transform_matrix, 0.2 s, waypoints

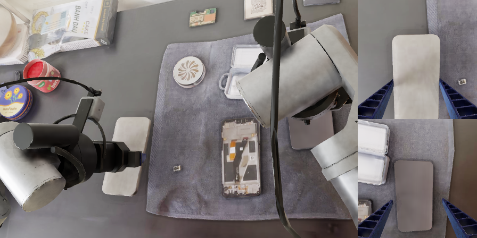R 416 -182 35, 34 2 -94, 6 -100 0, 95. L 332 186 44, 35 -3 -94, -8 -100 0, 83. Camera 134 -217 709, 35 37 -86, 7 -93 -37
right matrix: 0.937 0.063 0.344 0.416 0.059 -0.998 0.022 -0.182 0.345 0.000 -0.939 0.035; gripper: 0.095
left matrix: 0.932 -0.083 0.352 0.332 -0.078 -0.997 -0.030 0.186 0.353 0.001 -0.936 0.044; gripper: 0.083

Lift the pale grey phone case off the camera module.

right matrix: 0.937 0.059 0.343 0.417 0.055 -0.998 0.023 -0.178 0.344 -0.003 -0.939 0.031; gripper: 0.097
left matrix: 0.931 -0.083 0.355 0.333 -0.076 -0.997 -0.033 0.196 0.357 0.004 -0.934 0.040; gripper: 0.074
